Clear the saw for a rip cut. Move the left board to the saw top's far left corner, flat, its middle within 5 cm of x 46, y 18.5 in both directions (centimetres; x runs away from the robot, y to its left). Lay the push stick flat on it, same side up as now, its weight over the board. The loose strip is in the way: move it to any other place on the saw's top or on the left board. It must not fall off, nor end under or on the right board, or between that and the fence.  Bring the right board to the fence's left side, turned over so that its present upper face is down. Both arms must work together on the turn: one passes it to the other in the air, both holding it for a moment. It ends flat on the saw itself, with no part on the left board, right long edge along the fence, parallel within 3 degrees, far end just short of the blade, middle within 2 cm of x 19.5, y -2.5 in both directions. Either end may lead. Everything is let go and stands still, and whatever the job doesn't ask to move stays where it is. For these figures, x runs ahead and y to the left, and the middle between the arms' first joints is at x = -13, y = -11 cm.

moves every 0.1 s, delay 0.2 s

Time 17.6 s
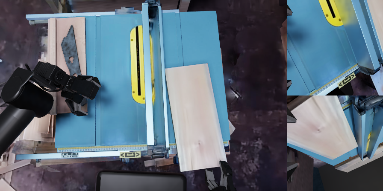C577 R562735238495538592533413537070e626661180 L459729296545587479460499408100e388682234

R507535485518514480500e450570438 Le497492502
R505533494519515484500 Le496492502
R505523500515511488500 L498499502
R504515501509507492500
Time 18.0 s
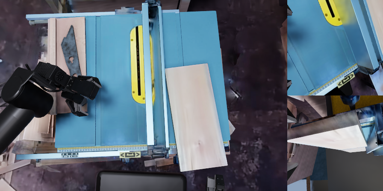C577 R566747232519510598507401509070e612684157 L459729296545587479460499408100e388681235

R503506502505504496500
R502502502
R502500502
R501500502
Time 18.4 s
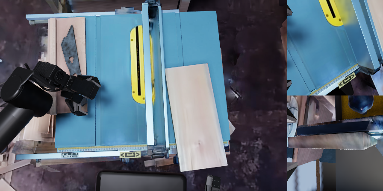C577 R566751232526501597500400501070e603693152 L459728296545587479460499408100e388680235

R501499501
hold
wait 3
R502500505500500500486
R503500511500499500486
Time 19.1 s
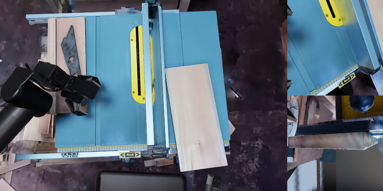C577 R567751232526501597500400501070e603694153 L459728296545587479460499408100e388680235

R505500522501499500491
R507500529
R507500530
R507500527
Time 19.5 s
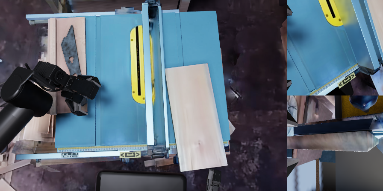C577 R569751239526501597500400501057e604695156 L459728296545587479460499408100e388680235

R505499518
R503499511e500501501
R501501505e498501498
hold
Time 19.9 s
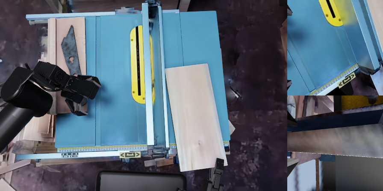C577 R571750247525500597500400500057e605696159 L459728296545587479460499408100e388680235

R499501499
hold
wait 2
R500501499500500500460
R500500499500500500460
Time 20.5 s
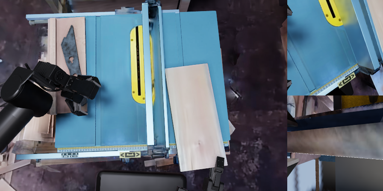C577 R571751248525500597500400500057e604696159 L459728296545587479460499408100e388680235

R500500500500500500460
R500500500500500500474
R500499500500500500474
R500499500500500500474
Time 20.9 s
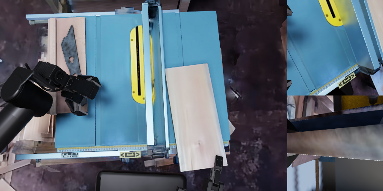C577 R571751247525500597500400500028e605696159 L459728296545587479460499408100e388680235

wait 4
R504500503500498500490 L500500500500500500461
R508500505500497500490 L500500500500500500461
R519496513500494499490 L500500500500500500471
R527494519499491498490 L500500500500500500490
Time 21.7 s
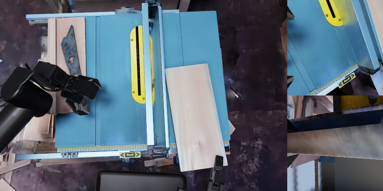C577 R572751248523501597501400501028e608693161 L459728296545587479460499408072e388680235

R536486526498489496490
R538480531498487496490
R538473536497485494490
R537469539496485492490 Le497494501
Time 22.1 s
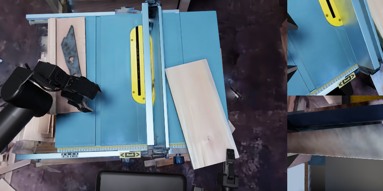C577 R585748257508505600498400505028e620678171 L459728296545587479460499408063e388680235

R533465543497484491490 Le497494501
R531463546497484491490
R528458551497483489490
R526454555497482487490
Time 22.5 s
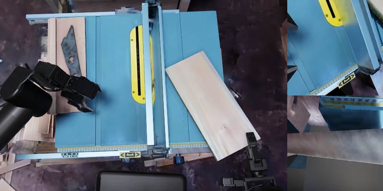C577 R600736272488513598488401512028e628650191 L459728296545587479460499408063e387679235

R521443561496482484490e473426546
R517432565496482481490e465426538
R504423566497481477490 L504493500501501499500
R494420564498482475490 L507487501502501498500
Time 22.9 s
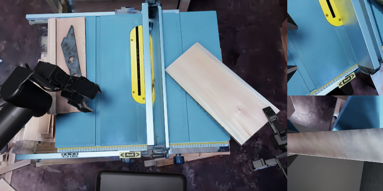C577 R608716294466527590466407515027e620621210 L459729296545587479460499408063e387678236

R477423558500482475490 L515472503505502497500
R467427552501483475490e459459507 L521460504506503496500
R455432542501485477490e461463501 L526452505507504495500
R450434534503486479490 L527452504508505494500
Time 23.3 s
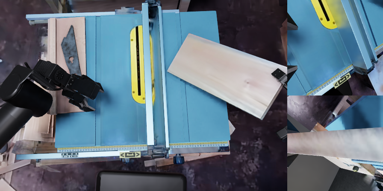C577 R601688316457546577433426508027e603599219 L464719297548586482458505409063e388677237

R444437526503486479490 L528451504508505494500
R441438522503487479490 L527451504507504494500
R451446509505488481490e469477485 L528451504507504494500
R462453497506489482490e483481476 L527451503507504495500
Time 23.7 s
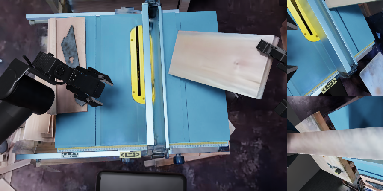C577 R580666327459561568414449494026e587586219 L475700298554583487454517413063e390674242

R481458479506490484490 L528454499506504496500
R492461468507489484490 L529458496506503496500
R497467463507490485490e507487449 L530462492505503496500
R494471464508490485490e513493447 L530463490504503497500
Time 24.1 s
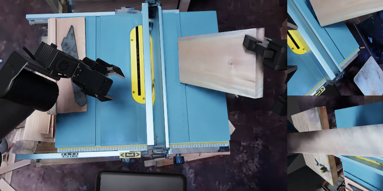C577 R570653318465569564406474477026e578579208 L485682298559580491452526417063e395670248

R470473469510487487490 L530464490504503497500e513483516
R451475474511485486490 L530463489505503497500e514481516
R445478472512482485490e499498464 L528464490505502498500
R447481468513480484490e509503464 L530464489504503497500
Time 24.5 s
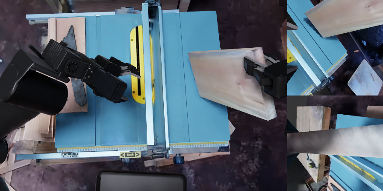C577 R560647304470571564409498459026e579575191 L497668294563578493451533419063e402665254

R448484462514477487490 L530464489504503497500
R449487458515474488490 L530464490504503497500
R460491462515476490490 L529465490504503497500
R467494466514479492490 L527466490504502498500
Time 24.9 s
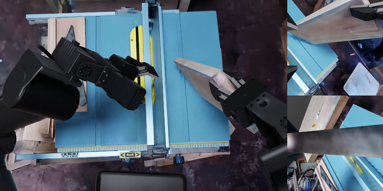C577 R540645288465569563430525434026e580576178 L508654289565575494449538423063e409658260

R478494478511485495490e520512484 L520475492503501498500
R487492488508490498490e517510492 L514483495502501499500
R494490498506496500490 L506492498
R496490502504499501490 L503497499
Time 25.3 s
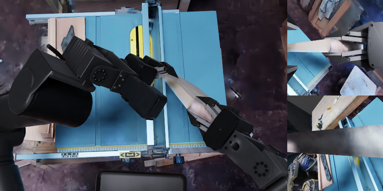C577 R530647277457566562450540423026e585579169 L516644286567574496449542425062e416653263

R498491505503500501490
R498491505503500501490
R498490504503500501490
R498490504503500501490
R499492504
